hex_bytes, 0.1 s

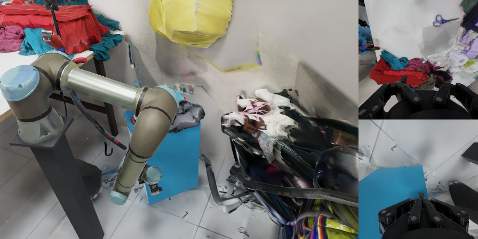R -174 1198 894, -18 83 52, -94 0 -33, 0. L -1043 227 1158, 9 88 48, -99 1 16, 87. Camera 652, 0 65 76, 100 1 0

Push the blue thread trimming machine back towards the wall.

7F280B7FA800800800FFF80080080080080080000B
